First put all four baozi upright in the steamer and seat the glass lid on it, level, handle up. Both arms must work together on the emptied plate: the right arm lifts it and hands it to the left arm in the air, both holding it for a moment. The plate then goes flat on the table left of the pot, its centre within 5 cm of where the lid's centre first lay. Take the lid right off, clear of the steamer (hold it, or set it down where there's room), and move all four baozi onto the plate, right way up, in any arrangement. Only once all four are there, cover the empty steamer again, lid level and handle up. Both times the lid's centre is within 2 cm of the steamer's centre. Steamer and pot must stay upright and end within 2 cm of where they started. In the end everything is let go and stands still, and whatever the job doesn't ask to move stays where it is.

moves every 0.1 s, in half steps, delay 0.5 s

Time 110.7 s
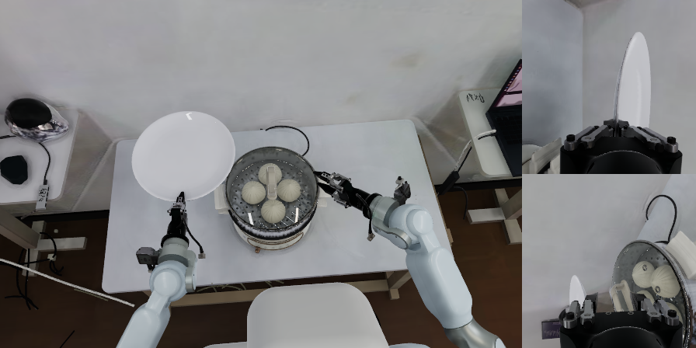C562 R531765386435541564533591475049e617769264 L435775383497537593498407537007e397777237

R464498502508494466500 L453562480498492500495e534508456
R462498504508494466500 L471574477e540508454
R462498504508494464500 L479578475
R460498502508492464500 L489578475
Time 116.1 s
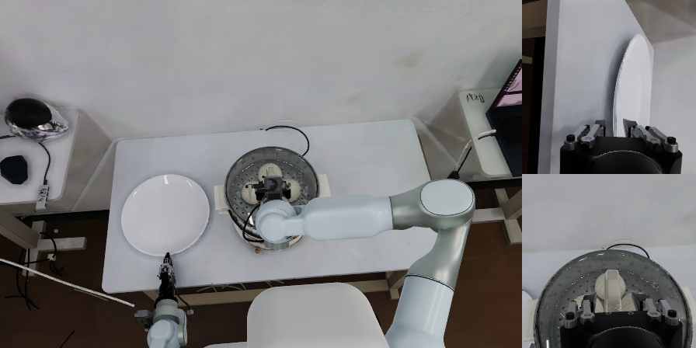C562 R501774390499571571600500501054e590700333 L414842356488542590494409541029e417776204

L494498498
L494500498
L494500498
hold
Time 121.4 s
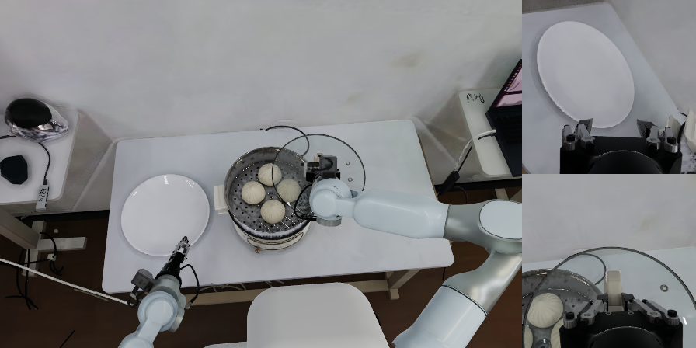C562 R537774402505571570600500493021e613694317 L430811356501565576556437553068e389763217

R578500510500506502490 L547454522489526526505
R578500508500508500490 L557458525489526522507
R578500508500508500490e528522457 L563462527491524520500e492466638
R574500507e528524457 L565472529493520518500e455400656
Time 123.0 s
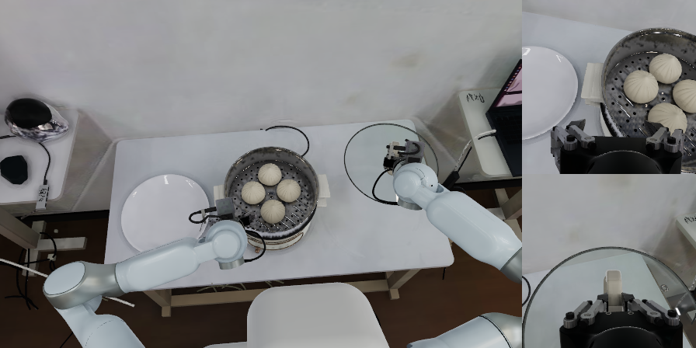C562 R594773409514571569598500480021e636703287 L475791370499585553598492516088e390737304

L527508513500504504500e527464527
L529514513e531454529
L531510517500504504500
L517508513
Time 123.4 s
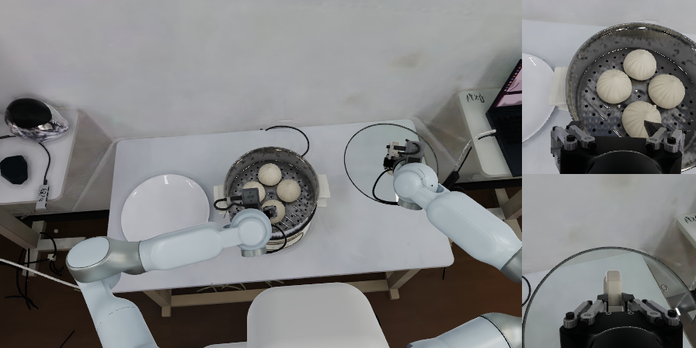C562 R594773409514571569598500481021e636703286 L489791374499586551600497508088e401731316

L512512509e517466517
L512514507e517456517
L506510510
L506510508
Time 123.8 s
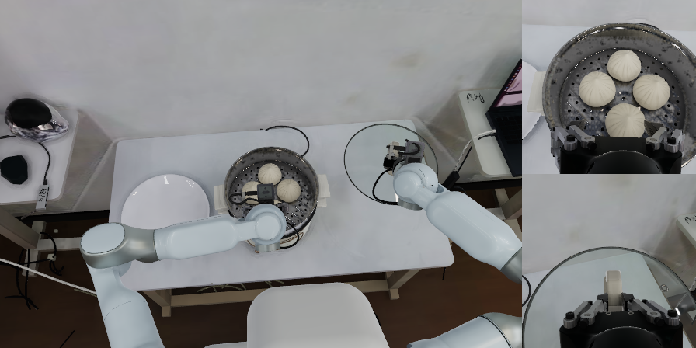C562 R594773409514571569598500481021e636703286 L496792377499586550600499505088e408725322

L506512506e515466513
L508514504e517456515
L502508510
L502506508
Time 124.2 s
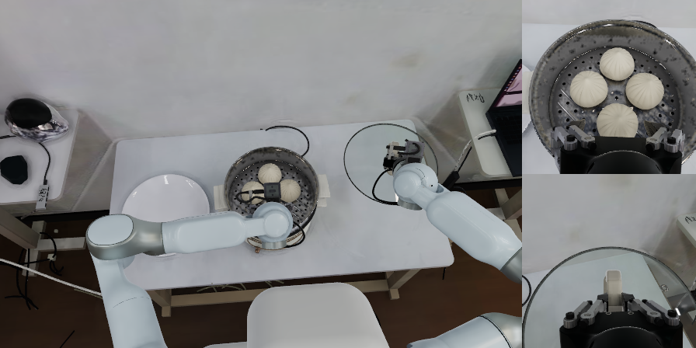C562 R594773409514571569598500481021e636703287 L500794378499587550600499504088e412720325

L500504504e508480504
Le506480504
L494498504
L496500502
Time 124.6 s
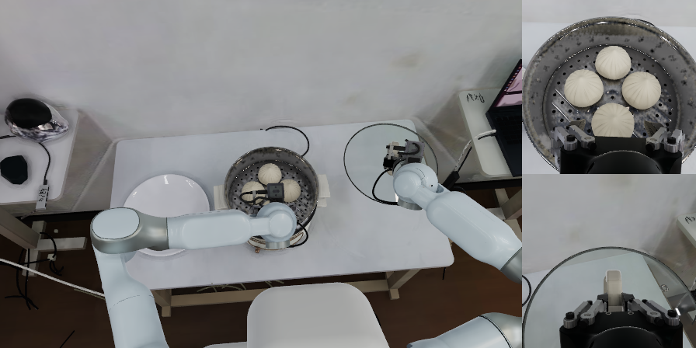C562 R594773409514571569598500481021e636703287 L502796379499587550600499504088e415715327

hold
hold
L498518506
L498534510
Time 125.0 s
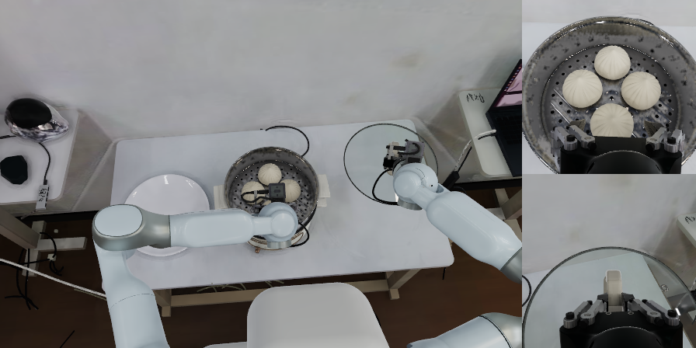C562 R594773409514571569598500481021e636703287 L502797379498587550600499504088e416713328

L496550508
L498556506e514510505
L498554506e514508505
L496546506
L498526504500500502493
L498512498498500502493
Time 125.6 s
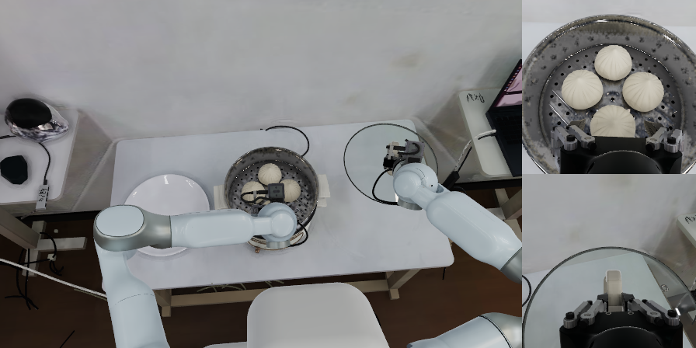C562 R594773409514571569598500481021e636703287 L502801381498586550600499504088e416714328

L500502500500500500486
L500500500500500500486
L502500500500500500486
L502500498500500500486
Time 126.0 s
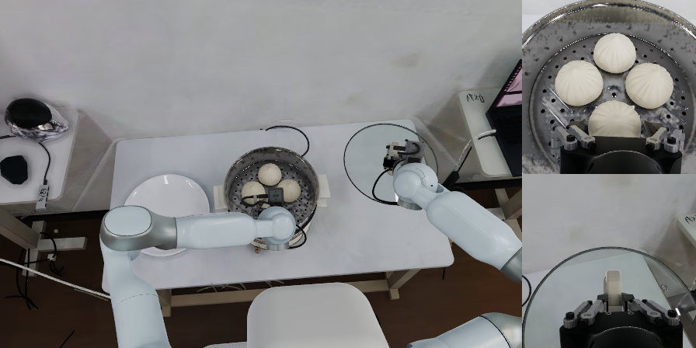C562 R594773409514571569598500481021e636703287 L502810382498586550600499504088e418716329

L502500498500500500486
L500500500500500500486
L500500500500500500493
L500500500500500500493
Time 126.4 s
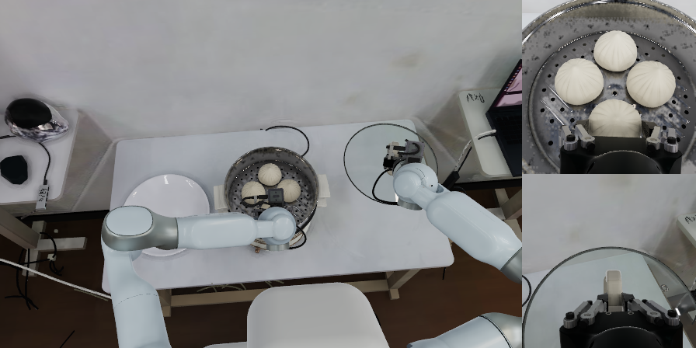C562 R594773409514571569598500481021e636703287 L501811382498587550600500504073e418717329

L500484500500500500493
L500468500
L502442502
L502426504
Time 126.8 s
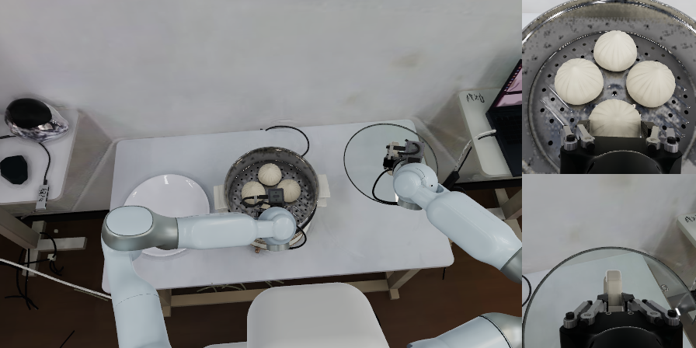C562 R594773409514571569598500481021e636703287 L501811382498587550600500504071e419717329

L504432506
L502446506
L500472504
L500488504e500482500
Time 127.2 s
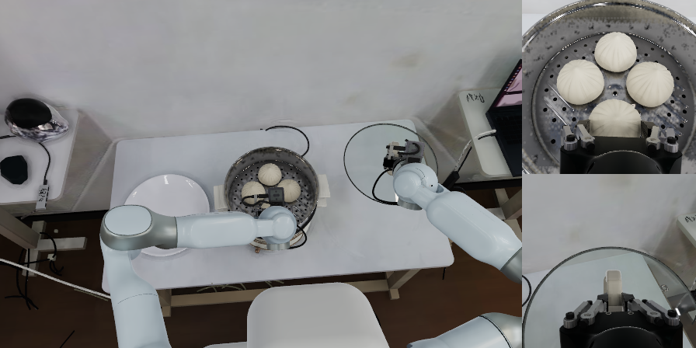C562 R594773409514571569598500481021e636703287 L501808382497587549600501505071e418715329

Le502486502
L500496502
hold
hold
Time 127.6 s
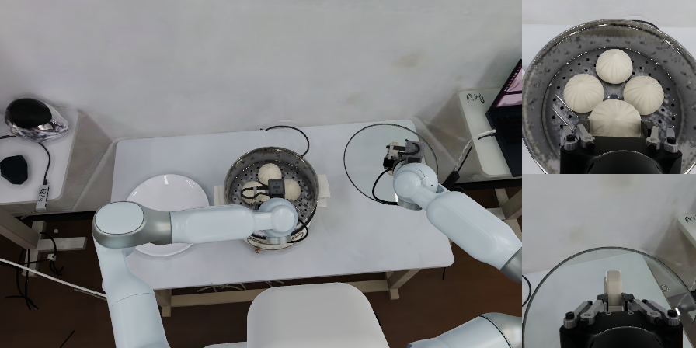C562 R594773409514571569598500481021e636703287 L501797382498587550600500505071e417710329

hold
hold
hold
hold
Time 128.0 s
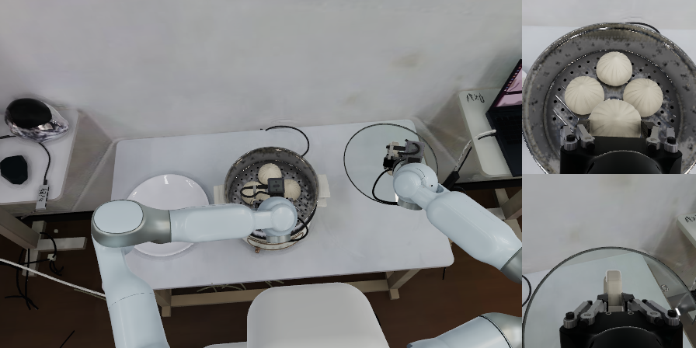C562 R594773409514571569598500481021e636703287 L501796382498587550600500505071e416708329

hold
L480486507
L461472512
L443464521
L443462521
L437472521500502500490
L437482523
L433492523
L431498523500502500490
L427500521
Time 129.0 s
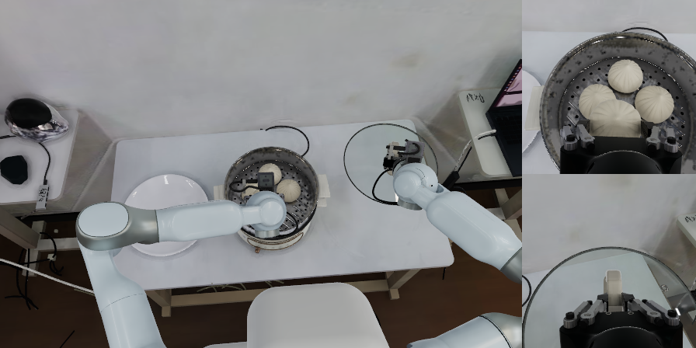C562 R594773409514571569598500481021e636703287 L493791385497587550600501504071e410705326

L427500523
L429500523500502500490
L429500523
L425498523e458514462
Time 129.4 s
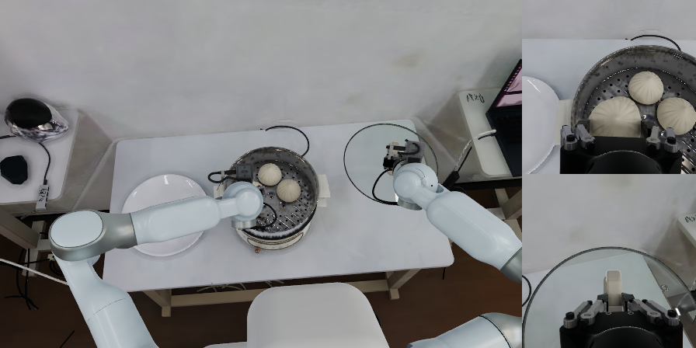C562 R594773409514571569598500481021e636703287 L481788389499587550600500502071e399702320

L427498523500500500490e462514462
L431502523
L429502525500500500490
L429508523
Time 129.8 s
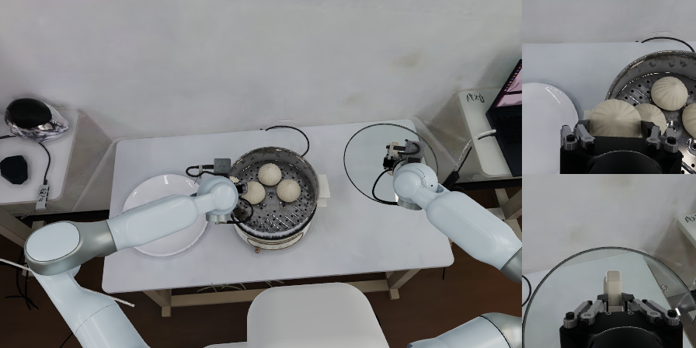C562 R594773409514571569598500481021e636703287 L467788393500587549600500500071e390702313

L427512523500500500490
L429522521
L427530521
L433542517500500500490
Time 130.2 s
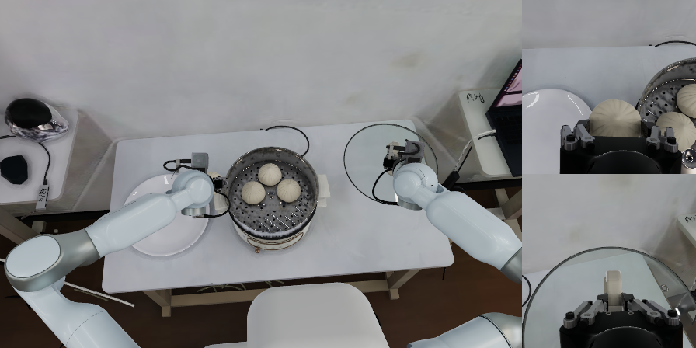C562 R594773409514571569598500481021e636703287 L453788398501587549600500499071e382703305

L437546515
L441556511e498500496
L447558512e502498502
L447558512
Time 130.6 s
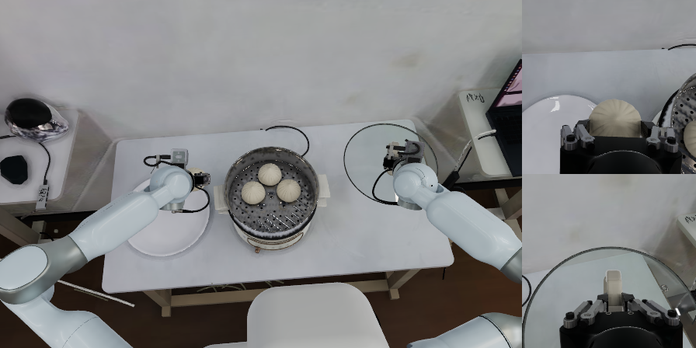C562 R594773409514571569598500481021e636703287 L440790402501587550600500497071e378704300

L451558512
L454564508
L453564510
L453564512
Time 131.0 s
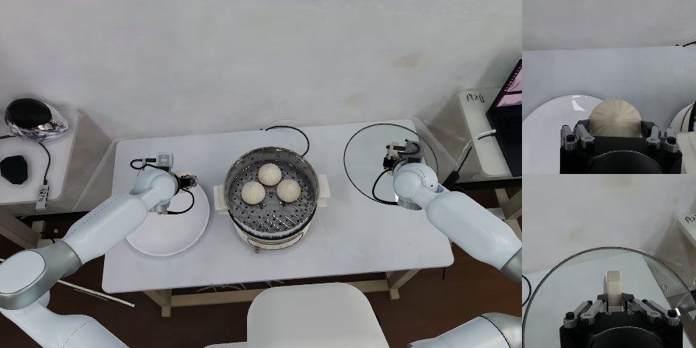C562 R594773409514571569598500481021e636703287 L429800405502586550600499497071e376705298

L451564510
L451562510e513514515
L451562510e515514517
L451562510
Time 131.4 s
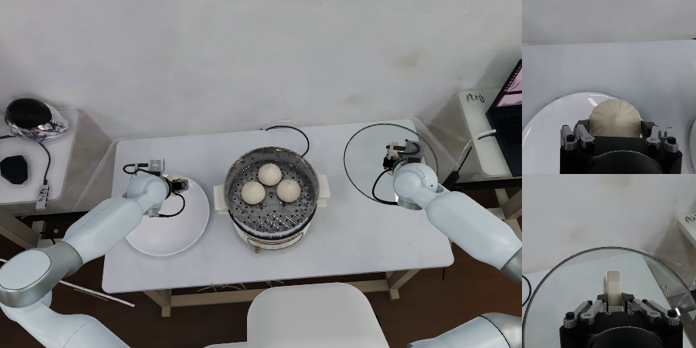C562 R594773409514571569598500481021e636703287 L421811408502586550600499497071e377708299

L451562510
L468540505
L476538503
L484540503
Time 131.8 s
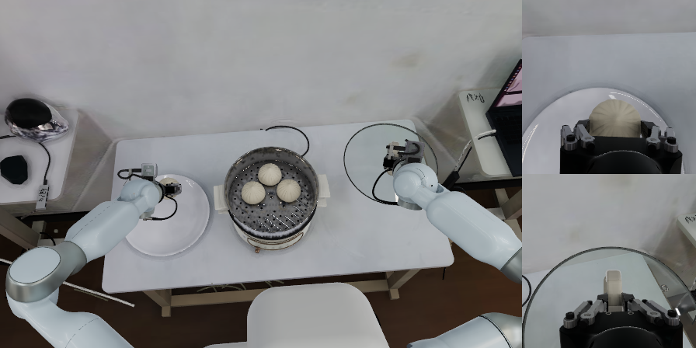C562 R594773409514571569598500481021e636703287 L413823411503586550600499497071e379712301

L482544499
L484530499
L490524500
L496522500
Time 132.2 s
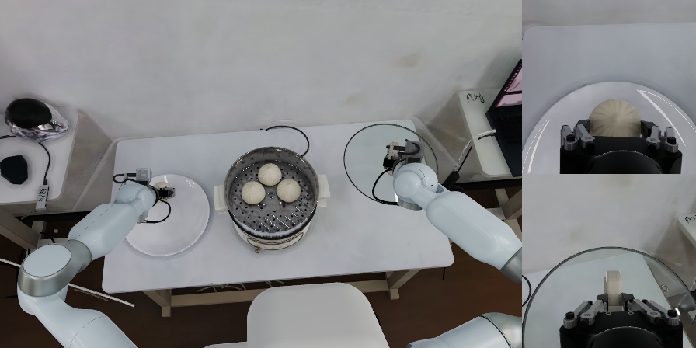C562 R594773409514571569598500481021e636703287 L406832413502587550600500497071e381716303

L496524498
L496520498
L494518498
L496518498
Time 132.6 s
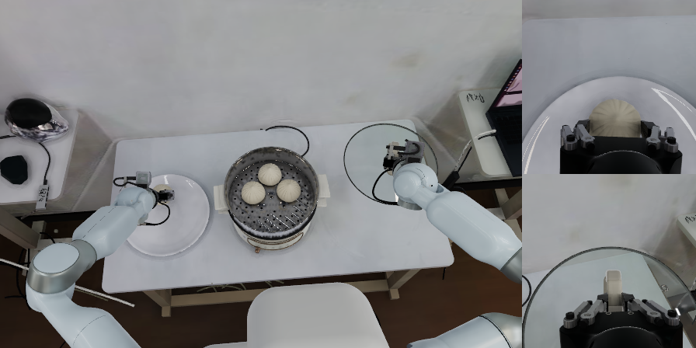C562 R594773409514571569598500481021e636703287 L404839413502587550600500497071e383719305

L496518498
L496514498
L494508498498500502520
L496504500500500502520
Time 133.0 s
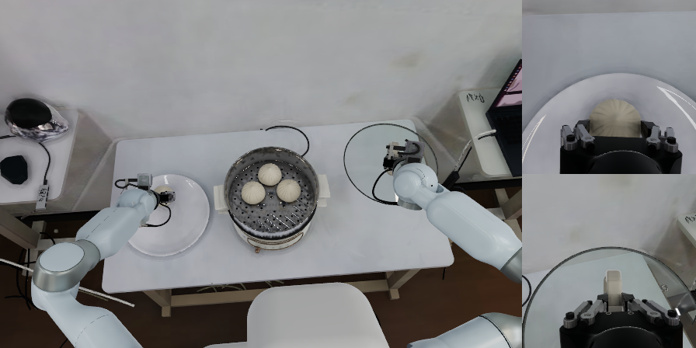C562 R594773409514571569598500481021e636703287 L404842414502586550600500497071e385721306

L498502500500500500516
L496502498500500500505
L496502496
L496502498
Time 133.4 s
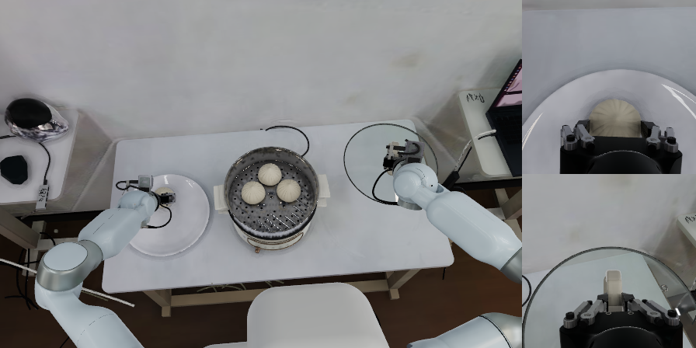C562 R594773409514571569598500481021e636703287 L404845413502587550600500497072e385722306

hold
hold
hold
hold
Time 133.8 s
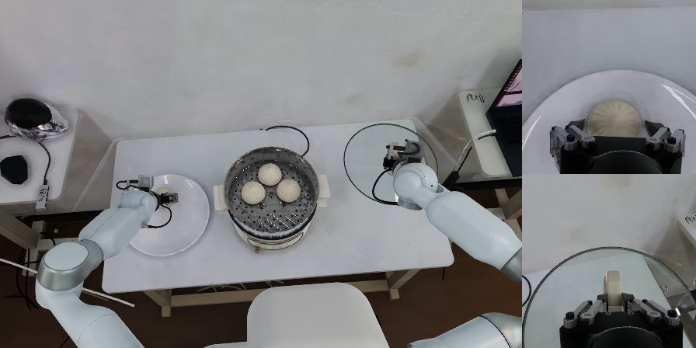C562 R594773409514571569598500481021e636703287 L404845414502587550600500497090e386722307

hold
L500470500
L500442500
L512406503
L524388501
L544400502
L556422499
L562440491
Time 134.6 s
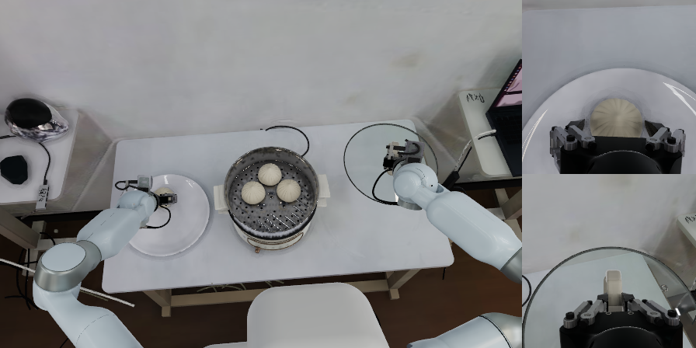C562 R594773409514571569598500481021e636703287 L403842413501587549600501497090e384720305

L558440491
L554438493
L554438493
L554438493
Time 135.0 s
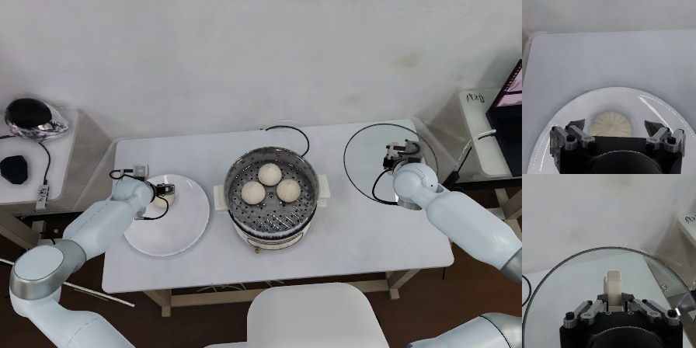C562 R594773409514571569598500481021e636703287 L406824412500587550600501498090e379712301

L554438493
L556440493
L558442493e510468510
L562446491e513466515
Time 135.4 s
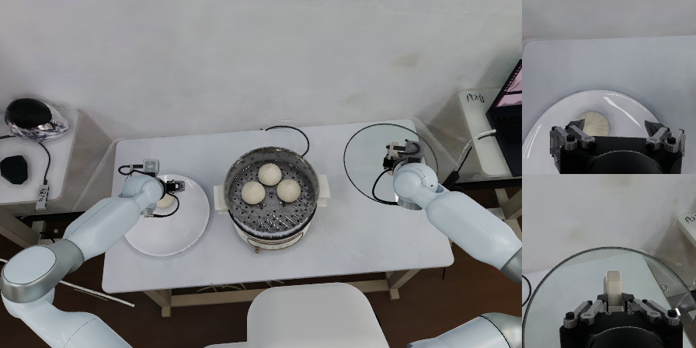C562 R594773409514571569598500481021e636703287 L417814409500587549600501498090e378707300

L563450489500500500500
L565460487
L571464487
L575470487502500500500
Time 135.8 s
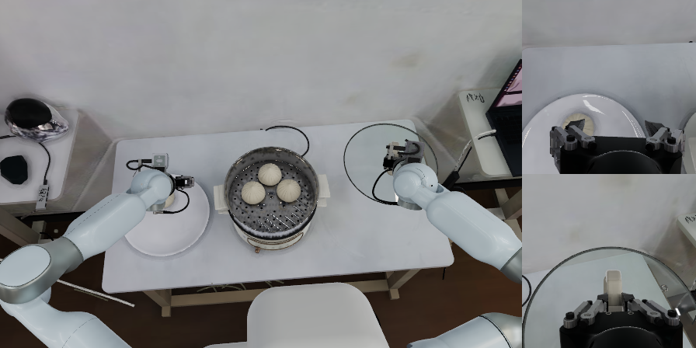C562 R594773409514571569598500481021e636703287 L426803407501587549600500498090e378703300

L577476486502498500500
L579484484
L577490484500498498500
L577494484500496498500
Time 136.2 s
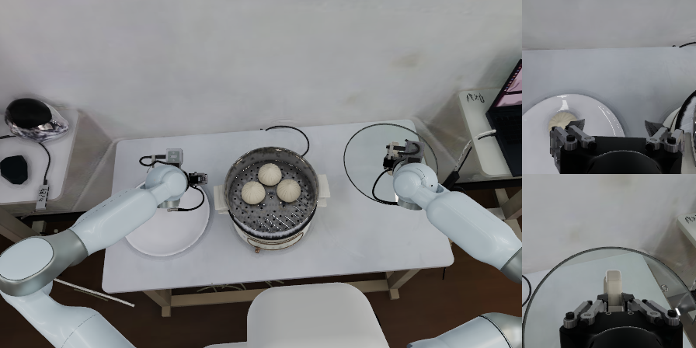C562 R594773409514571569598500481021e636703287 L438795405500587549600500499090e381698303

L579496484
L577498482500498500500
L575498481e538526534
L577498482500498500500e539532532
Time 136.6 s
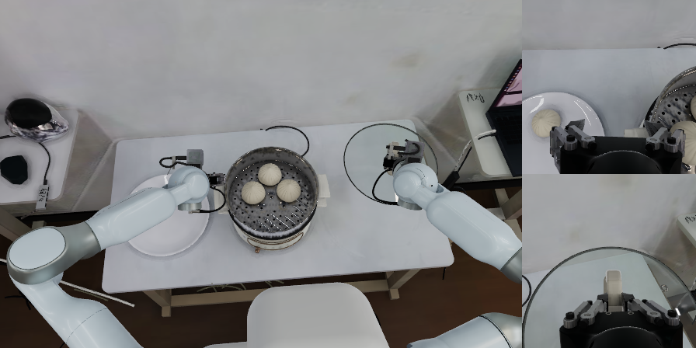C562 R594773409514571569598500481021e636703287 L452791402499587550600501501090e386697309

L575500481
L551498488
L538500492500498498500
L538502492
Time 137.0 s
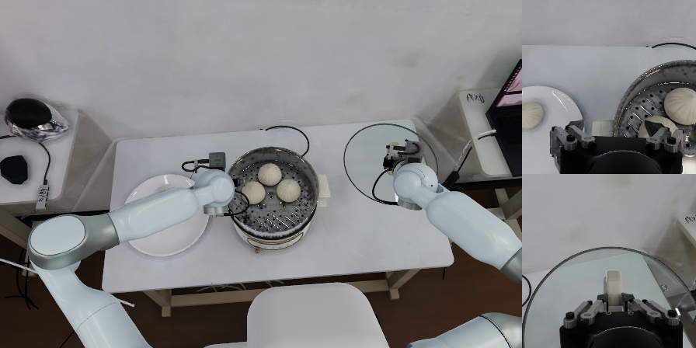C562 R594773409514571569598500481021e636703287 L466791398497587550600501505090e394698316

L547504490
L530502493500498500500
L516508497
L512512499
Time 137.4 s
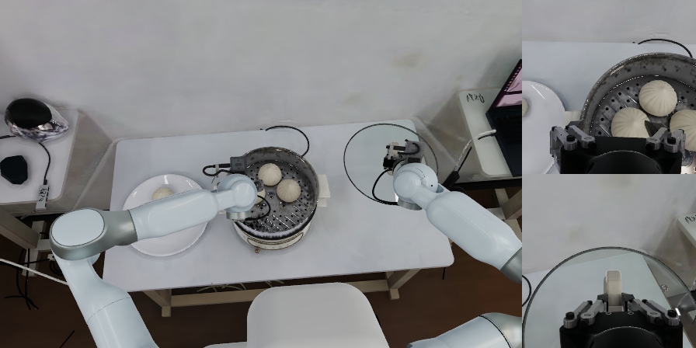C562 R594773409514571569598500481021e636703287 L478791395496587550600501506090e401702321

L508516498
L508514498
L508514496
L508514498
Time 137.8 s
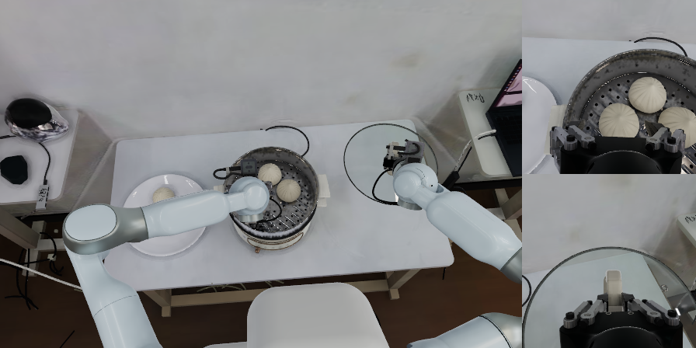C562 R594773409514571569598500481021e636703287 L484792394496587550600501508090e406703324

L508516498
L504510498
hold
hold
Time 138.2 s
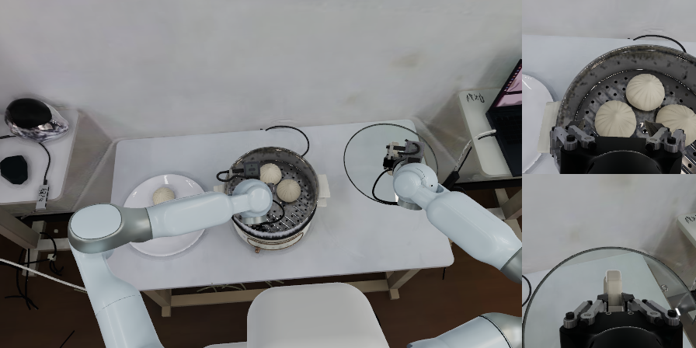C562 R594773409514571569598500481021e636703287 L486795394496587550600501508090e407704325

hold
hold
L502516508
L501534514
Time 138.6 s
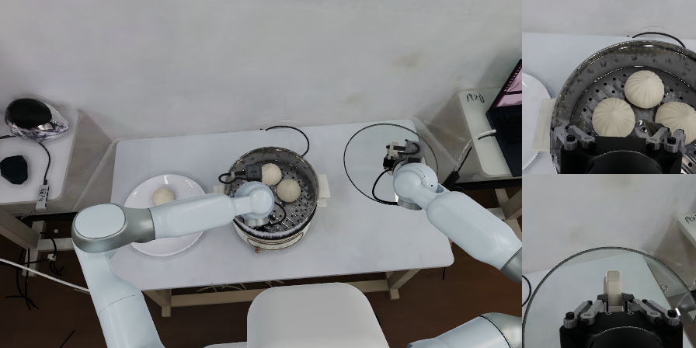C562 R594773409514571569598500481021e636703287 L487797393496587550600501508090e409706325

L497552516
L497556520
L495550520
L495544518e508536500
L498526510500498500493e504526500
L502510500498498498493
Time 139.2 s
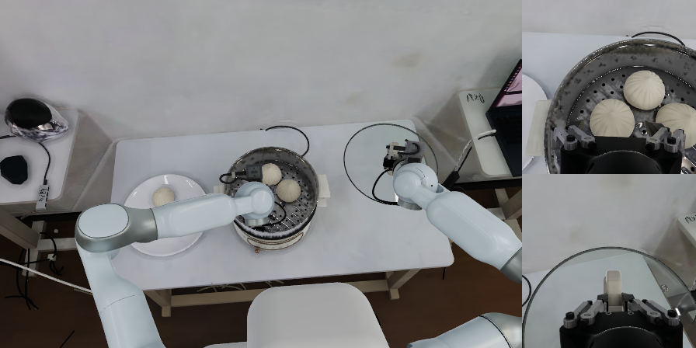C562 R594773409514571569598500481021e636703287 L487801395496586550600500508090e410708326

L504496500500500498486
L502496502500500500486
L502496502500500500486
L502496502500500500486
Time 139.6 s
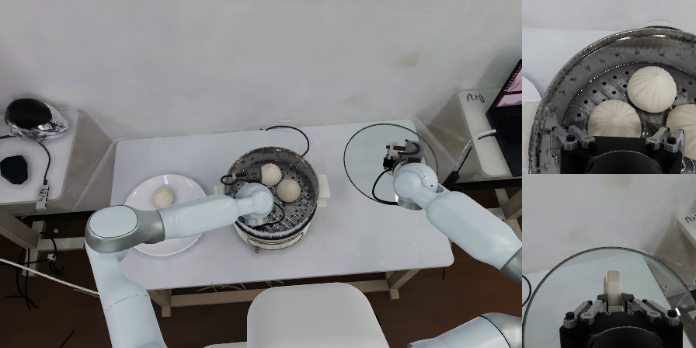C562 R594773409514571569598500481021e636703287 L486811399495587550600501508089e412713326

L502496500500500500486
L500498500500500500486
L500498500500500500486
L500500500500500500486
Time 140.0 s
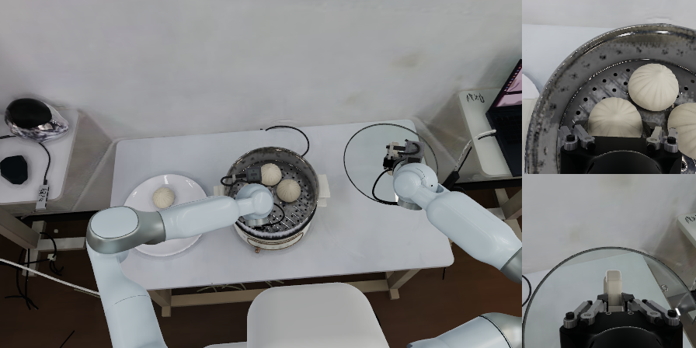C562 R594773409514571569598500481021e636703287 L486812399496587549600500508076e412714326

L500500500500500500493
L500500500500500500493
L500484500500500500493
L500468500
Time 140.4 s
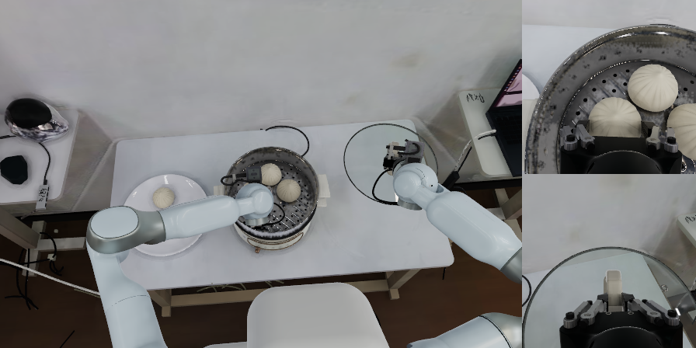C562 R594773409514571569598500481021e636703287 L486811399496587549600500508071e412714326

L502444502
L500432502
L502436504
L502450502e490488496
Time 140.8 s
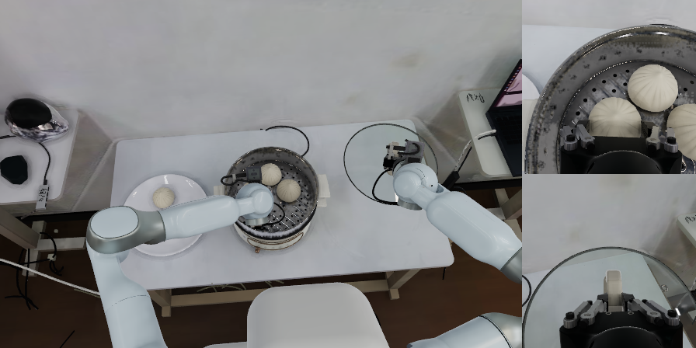C562 R594773409514571569598500481021e636703287 L486811399495587549600500508071e412714326

L500476500e492500496
L500494500
L498504498
hold
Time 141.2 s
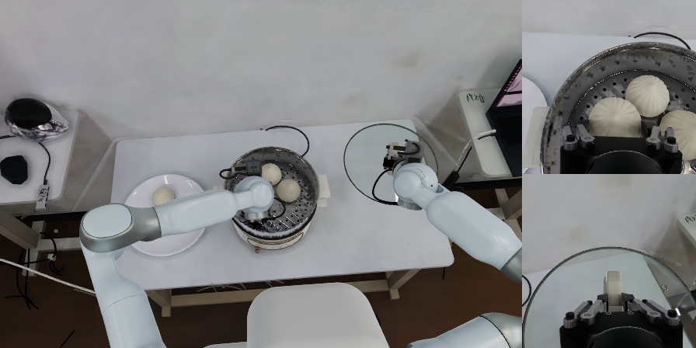C562 R594774409514571569598500481021e636703287 L486800399495587549600501508071e410709326

hold
hold
hold
hold
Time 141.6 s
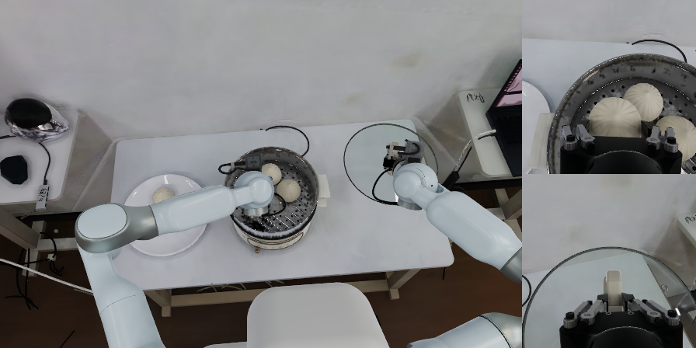C562 R594774409514571569598500481021e636703287 L487795399496587550600500508071e409708326

L492476500
L482450499
L462450504502502498490
L444470503
L428490499500502500490
L430496497
L430498497500504500490
L430500497e446512457
L428498499500502500490e450516456
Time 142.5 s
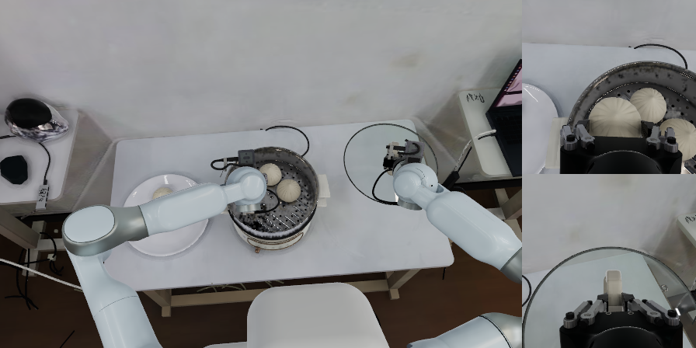C562 R594774409514571569598500481021e636703287 L481789399496587550600500508071e404704323

L434500497
L434500497500502500490
L432502497500504500490
L430506497
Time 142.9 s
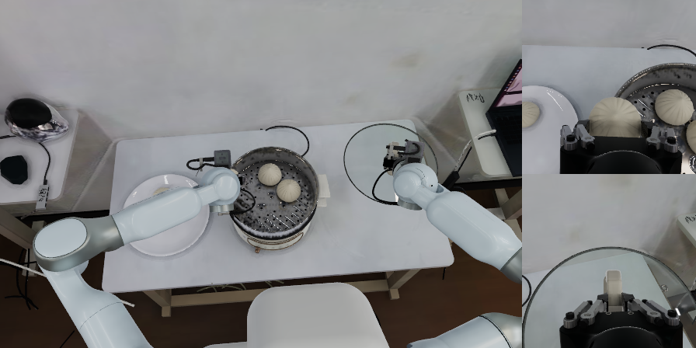C562 R594774409514571569598500481021e636703287 L466788399497587550600500505071e392704315

L428512499
L432520497500502500490
L432526497
L432536495
